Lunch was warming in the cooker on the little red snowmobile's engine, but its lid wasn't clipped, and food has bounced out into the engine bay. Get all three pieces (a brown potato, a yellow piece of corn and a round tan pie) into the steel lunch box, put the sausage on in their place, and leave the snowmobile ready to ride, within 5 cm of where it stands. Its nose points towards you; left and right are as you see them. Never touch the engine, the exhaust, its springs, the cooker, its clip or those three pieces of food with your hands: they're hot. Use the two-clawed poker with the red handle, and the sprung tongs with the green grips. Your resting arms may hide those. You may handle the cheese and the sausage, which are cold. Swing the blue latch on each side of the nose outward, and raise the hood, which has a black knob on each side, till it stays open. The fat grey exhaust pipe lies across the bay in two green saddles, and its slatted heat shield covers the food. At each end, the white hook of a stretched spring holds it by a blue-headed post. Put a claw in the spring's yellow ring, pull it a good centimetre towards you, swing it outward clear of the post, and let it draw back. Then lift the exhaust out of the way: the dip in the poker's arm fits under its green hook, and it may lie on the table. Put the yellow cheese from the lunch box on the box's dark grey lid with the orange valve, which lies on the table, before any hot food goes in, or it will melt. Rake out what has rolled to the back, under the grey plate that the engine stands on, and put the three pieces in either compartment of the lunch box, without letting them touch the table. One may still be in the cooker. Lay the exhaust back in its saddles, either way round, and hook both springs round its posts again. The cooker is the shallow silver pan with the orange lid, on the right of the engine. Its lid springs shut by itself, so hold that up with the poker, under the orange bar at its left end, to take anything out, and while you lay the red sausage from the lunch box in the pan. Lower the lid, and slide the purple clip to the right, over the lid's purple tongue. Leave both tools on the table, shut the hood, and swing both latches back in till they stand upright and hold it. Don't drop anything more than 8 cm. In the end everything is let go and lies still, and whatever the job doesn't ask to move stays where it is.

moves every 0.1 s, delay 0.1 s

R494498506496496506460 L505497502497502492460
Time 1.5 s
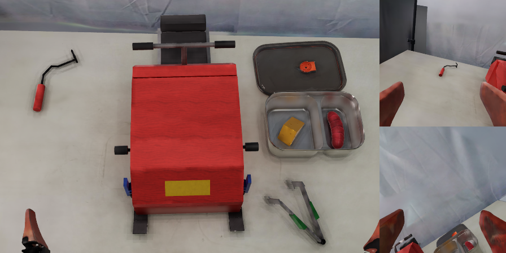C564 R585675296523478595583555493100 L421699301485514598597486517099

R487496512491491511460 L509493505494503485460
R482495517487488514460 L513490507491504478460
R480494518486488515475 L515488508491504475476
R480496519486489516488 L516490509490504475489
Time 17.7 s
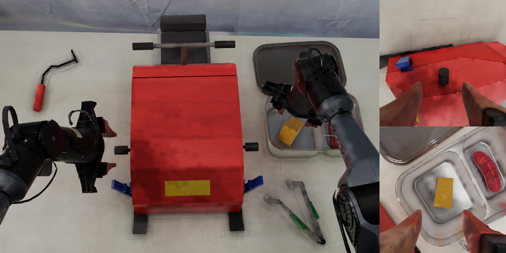C564 R557728366509598516586500449053 L463712339535587533497465594052

R502501500
R502501500
R502501500
R502501500
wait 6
R507513504500505499494 L505511504
R513526508501510498494 L510522508
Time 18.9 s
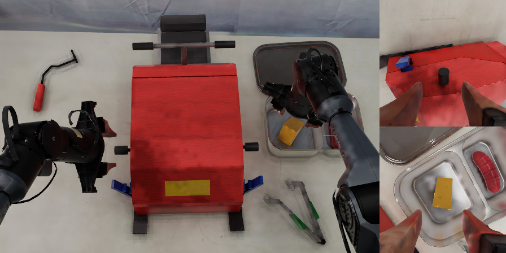C564 R558728366510598516586499449052 L463712339535587534497465594052

R512524507501510498500 L508521507
R508526506501508499500 L508523506
R504526505501506500500 L508524507
R499531504501504500500 L506518505
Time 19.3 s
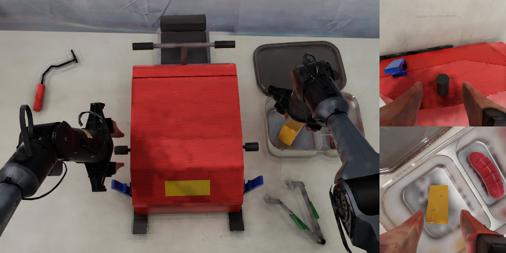C564 R561737368514598515582497443048 L466719342535587534496465594052

R495534502500502500500 L503511502
R495528500 L500504499
R495522500 L500502499
R496511501 L499502498499501500494
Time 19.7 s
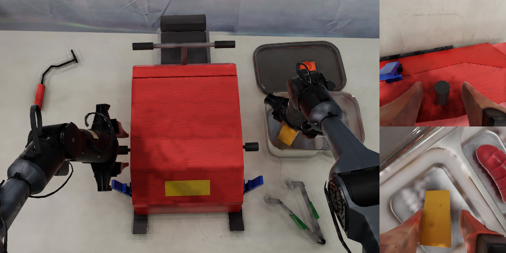C564 R562747369514598514581497441048 L467722343535587534496465594052

R496504501 L499502498499501500494
R496500500 L499502498500501500488
R496499500 L499502498500501500488
R497499500 L499502498499501500488
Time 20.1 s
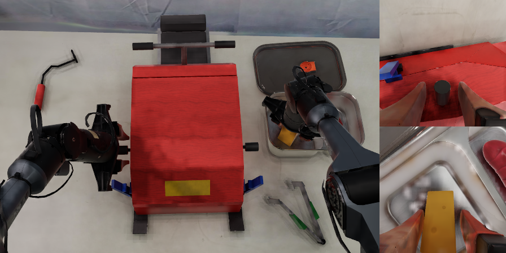C564 R561750369514598515581497441048 L468722343536587534497465594039

R497499500 L499502498499501500488
R497499500 L499502498499501501488
R497499500 L498502498499501501488
R497499500 L498501498499501501488
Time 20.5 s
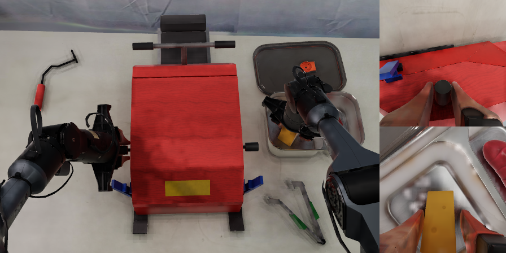C564 R561750369514598515581497441048 L468722343536587534497465594021

R497499500 L498501498499500501489
R498499500 L498502497499501501489
L498501498499501501494
L498501498499501501494
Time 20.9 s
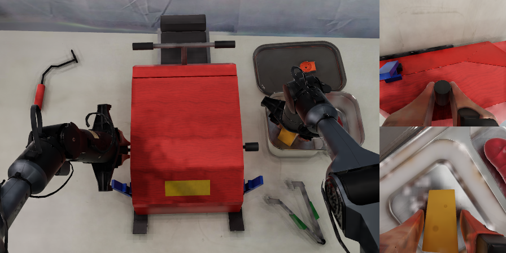C564 R560750369514598515581497441048 L468722343536587534497465594019

L498489497502500501494
L497476497505500501504
R500499500501500500494 L497465497507500501500
R500500500501500500494 L497457498509500501500
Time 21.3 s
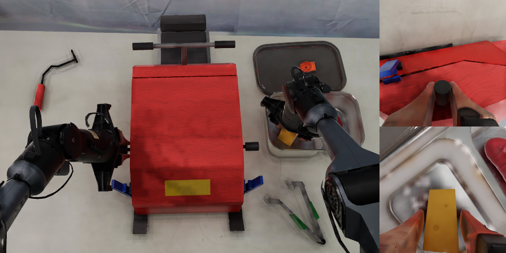C564 R560750369514598515581497441047 L468720343536586535497463593019

R500500500500500500488 L497452501510500501500
R500499500500500500488 L497448504512500501500
R500498500500500500488 L497458504510500501500
R500498500500500500488 L494458509510500501500
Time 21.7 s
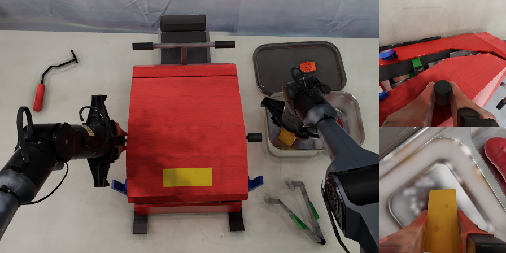C564 R560750369514598515581497441034 L468708343536583543497455589019

R500498500500500500494 L491455512511499501500
R500499500500500500488 L492460511510499501500
R500498500500500500494 L492458518511499501500
R500498500500500500494 L492458523512499502500
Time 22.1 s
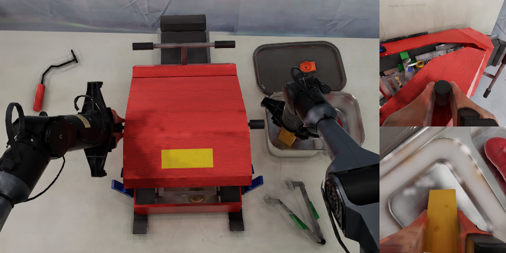C564 R560750369514598515581497441033 L468699346536580548497449586019

R500499500500500500494 L491455530513499502500
R500498500500500500504 L491457533514500503500
L491469525511500502500
L491473528511499502500
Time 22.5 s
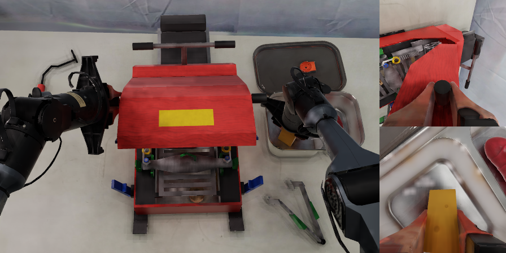C564 R560750369514598515581497441033 L468687354536574557498440580019

L491472532512499502500
L490473531512499502500
R501484501501500501500 L491476533512499502500
R501469502 L492478535512499501500
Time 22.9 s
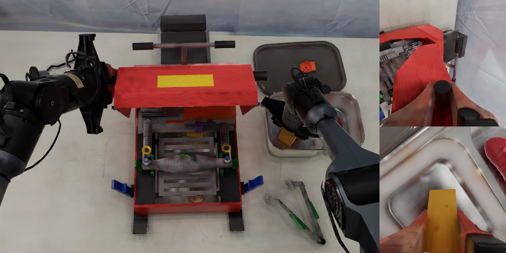C564 R560750369514598515581497441033 L467681362536569563498433574019

R502462503502500502500 L492479533511499501500
R502457503 L492481538511499501500
R502457502 L491483542512499501500
R501469500 L492487533510499501500
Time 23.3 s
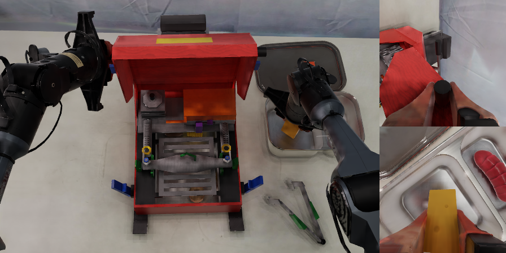C564 R561737370514598517581499441033 L467676375535562570498425566019

R499473499502500500500 L492490532510499501500
R498475499502500498500 L491492533509498501500
R498475500503500498500 L491493534510498501500
R499475501503500498500 L491495531509498500500
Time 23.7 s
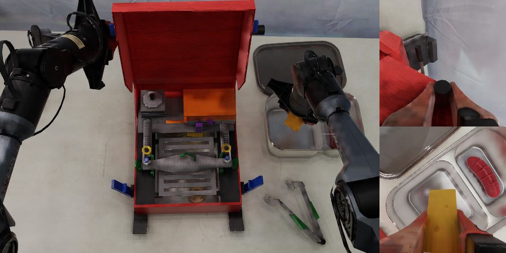C564 R561731369515597518580499441033 L467675383535556575498420561019

R500483501 L492495521507499500500
R500489501 L493495511504499500500
R499497501500500501500 L493495505
R499502500499500502500 L493495503
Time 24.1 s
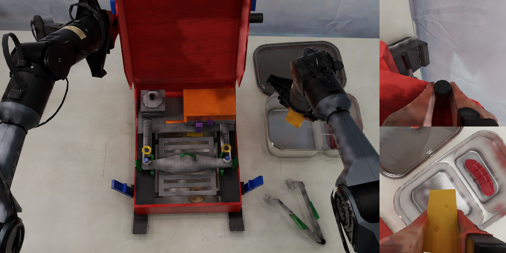C564 R560726369516597519581498441033 L467675389535552578498417556019

L493494502502498500539
L493494502502498500539
L494494502502499500527
L494495501501499500508
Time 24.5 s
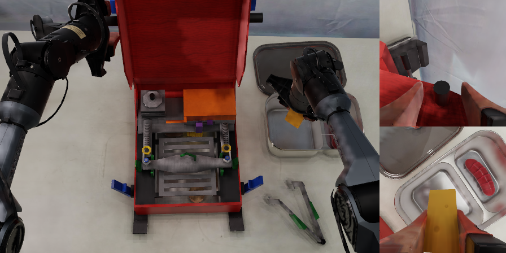C564 R560726369515597519581499441033 L466675390535552578498417556053

L494495501
L495495501
L495495501
L486497498
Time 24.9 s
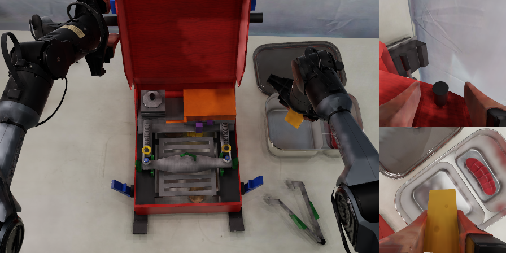C564 R560727369514597519581500441033 L466675390535551578497417556057

L479499495500500501500
L475500493
L477496493500500502500
L481493494
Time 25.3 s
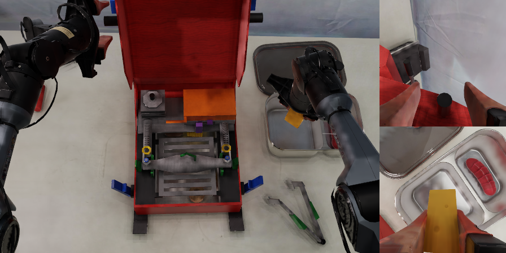C564 R560727369514597519581500441033 L461676390535552578497418557057

L487493494
L489494494
L489494494
L488494494
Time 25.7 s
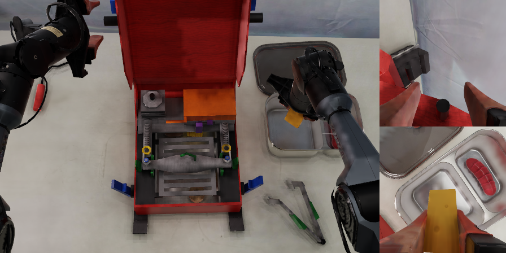C564 R560727369514597519581500441033 L457676390534552578497417556057

L488495494
L491495494
L494495494
L496495494
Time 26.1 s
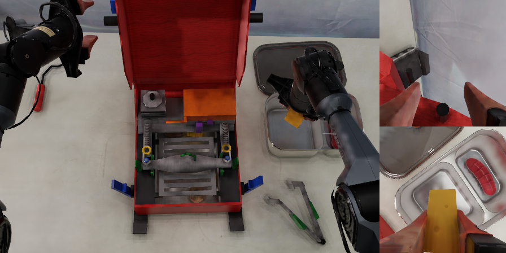C564 R560727369514597519581500441033 L455676390534552578497417556057

L498495495
L500496497
L500497498
L500497498
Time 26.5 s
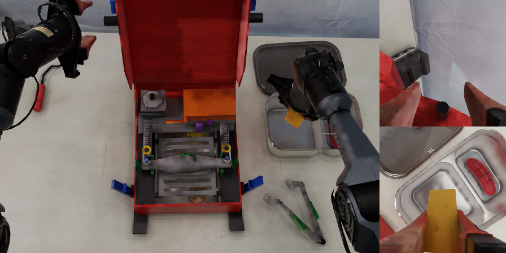C564 R560727369514597519581500441033 L454676389534552578497417556057

L500497498
L500497498
L500497498
L500497498
L500497499
L500497499
L500497499
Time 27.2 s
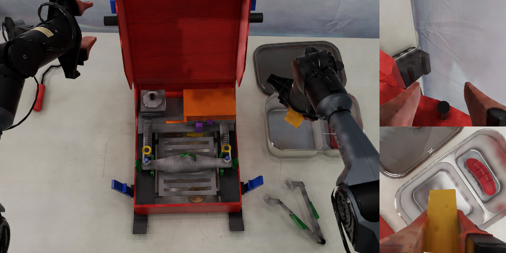C564 R560727369514597519581500441033 L454676389535553578498418557057

L499497499
L499497499
L499497500
L500498500
L500498500
R501496510503495499500 L488507504501499507494
R501492520505490499500 L476515508502498512494
R501489525506487498500 L469521511503498516488
R500489526506486498500 L463527514503497518488
R499489524505485498500 L461531515503497519492
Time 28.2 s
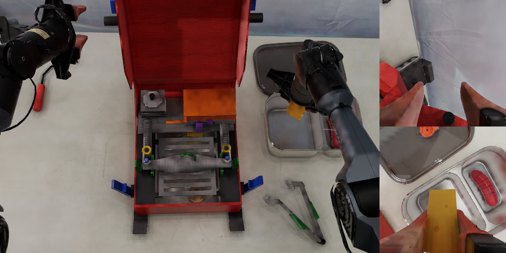C564 R560724374514596524586500449033 L449678390528554579506417555045

R498491521504486498500 L465530513502497518500
R498493523505485498500 L464530512502498519500
R497495527506484498500 L463530511503499520500
R497496525506486499500 L467526510502500518500
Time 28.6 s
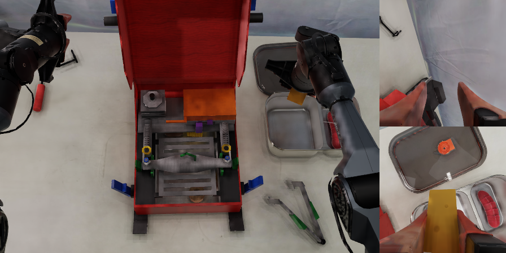C564 R560722382511595531593501464033 L439687393516557581521418553040

R497501528507484499500 L466528509502501520500
R496504532508482499500 L465529508502502522500
R496504525507486499500 L473523507502502517500
R496509527507486498500 L473524506501503518500
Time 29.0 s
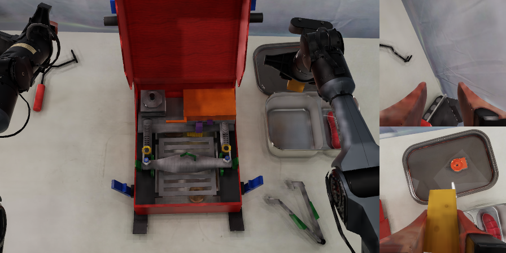C564 R559723390506593537598501481033 L429695395506557582538423551040

R496513531508484498500 L472525505501504520500
R496520536509481498500 L469529504501505524500
R496526536509481498500 L468532503501507525500
R497518525506488499500 L478523503501505518500
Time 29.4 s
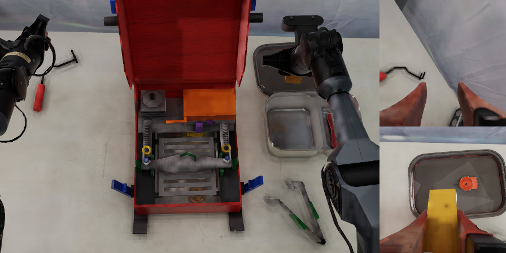C564 R559730399501590543600500499033 L420702396498557582556432548040

R497522516504493500500 L481521502501506517500
R498527510502497500500 L482522501500507517500
R498522508 L485519501500506514500
R499520504 L486523500500508515500
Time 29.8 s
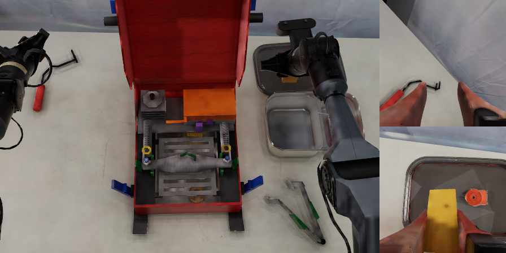C564 R558738404498589546600499507033 L414709396493556583570444543040

R499516502 L486526499500509516500
R499509502 L487529498500513520500
R498505502 L489529497499514521500
R498502502 L492532495499517521500
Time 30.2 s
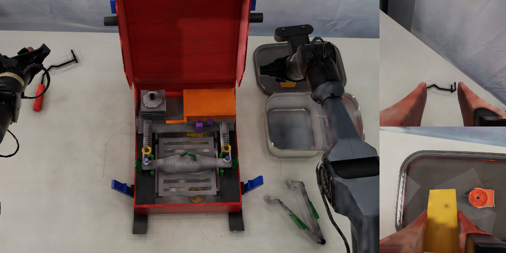C564 R559743404498589546600499507033 L410716395492555583584458535040

R498501502 L494534493498518521500
R498500502501499501519 L497536490498519519500
R498500502501499501519 L501536489498519518500
R498499502501500501513 L504532489499518515500
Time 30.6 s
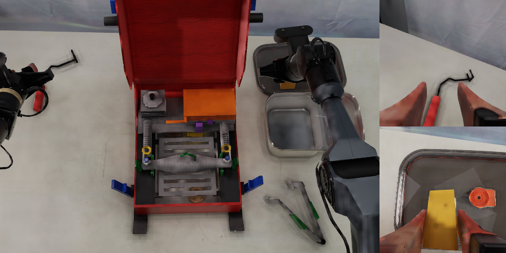C564 R558744404498589545600499508044 L408726392496555583596478519040

R499498502 L507528489499517512500
R499497502 L506522491500513509500
R499498502 L505517493500511506500
R500485498 L503511496500506503500
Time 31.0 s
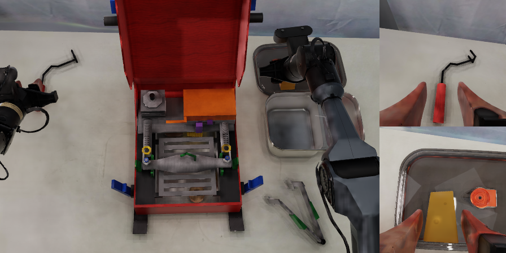C564 R558744404497589545600499508051 L409733389503556583600491502040

R500472495 L502507498500503501500
R500474495 L502506499
R500472492 L502504500
R501475490 L502502500
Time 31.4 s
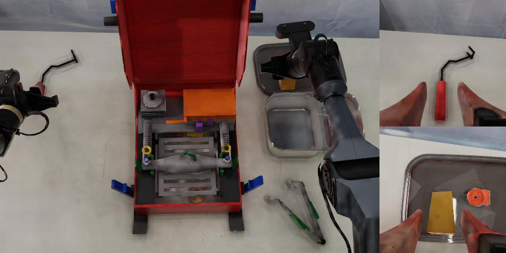C564 R558738403497589546600499508051 L409734389504556583600494499040

R501480490 L502502501501500498500
R501481491 L502502501
R501484491 L502502500
R501487491 L502502500
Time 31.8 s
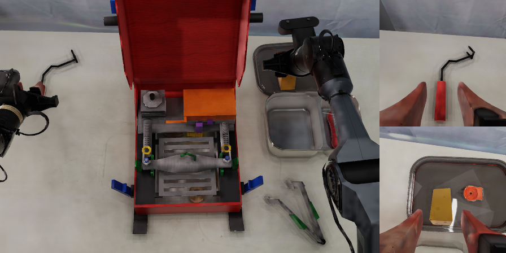C564 R558732400497589546600499508051 L409734389504556583600494499040

R500488493 L502502501
R500489494 L502502501
R500489494 L502502500
R500489493 L502502501
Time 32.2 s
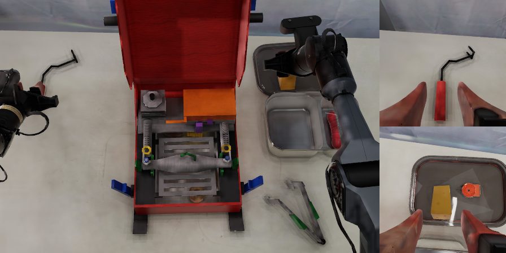C564 R559729399497589546600499508051 L409734389504556583600494499040

R500491495 L502502501
R500494497 L502502500
R498497499501500500500 L502502500
R496498500 L502502501
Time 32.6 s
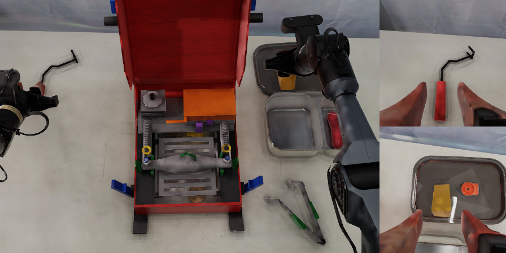C564 R559727398497589546600499508051 L409734389504556583600494499040

R496497501 L502502501
R496497501 L502502501
R496497501 L502502500
R496497500 L502502501
R496497500 L501502500
R496498500 L501503500
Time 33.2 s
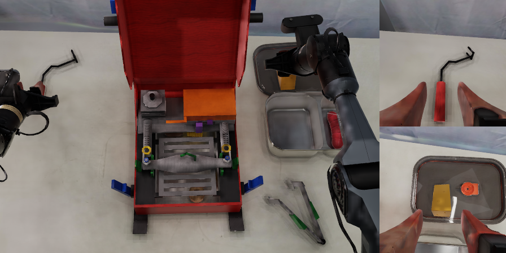C564 R559727398497589546600499508051 L409734389505556583600494498040

R496498500 L501503500
R496498500 L501503500
R496497500 L501503500
R496497500 L501503500
R496498500 L501503500
R497498500 L501503500
R497498500 L501503500
R497498501
R497498500
R497497500
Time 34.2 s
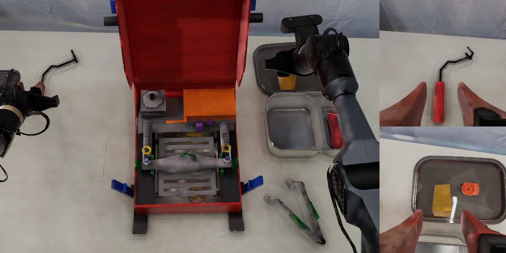C564 R558727398497589546600499508051 L410734389505555583600493498040

R497498500
R511491500504500497517 L498509501499500500500
R524484499507501494517 L497516502
R536478499510503492509 L495521504498500500500
R534479501510503493500 L494514505
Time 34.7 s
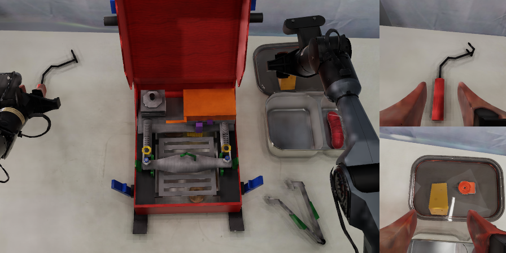C564 R561726397500588548600496507067 L410738389506557582600492499040

R535478499510502492500 L495512505
R536478495511502492500 L496512504
R539476493511502490500 L497515504
R531480495510502492500 L497511503
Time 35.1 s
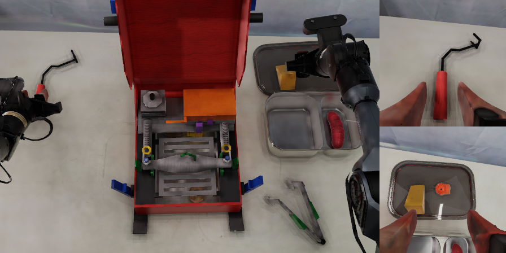C564 R573720395508583556599487504067 L409745389506558581600491499040

R530479492510501492500 L497507503
R531478487511500492500 L497504503
R535476483511499490500 L497505503
R528479488510499492500 L497503503
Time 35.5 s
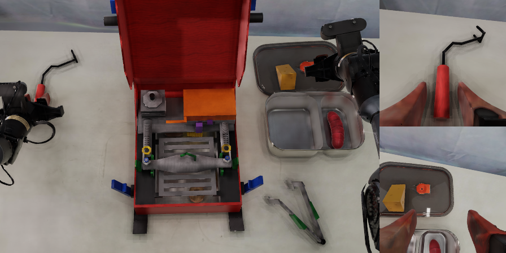C564 R583714391516576563598478502067 L409749389506558581600491499040

R525479483510498492500 L497501503
R523480477511496492500 L497498503
R525479471511495490500 L497496504
R518483480509496493500 L497496504
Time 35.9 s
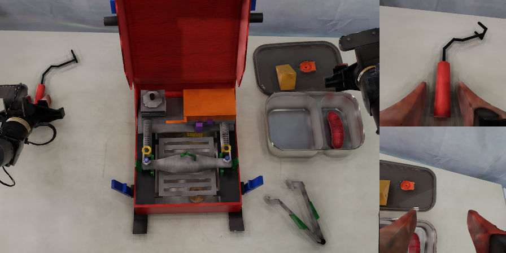C564 R591709384521568570595469502067 L409750389506558581600491499040

R510492477508494493500 L497496503
R504502470508491494500 L497496503
R503508462508489494500 L498496503
R496511462506488497500 L498496503501500502460
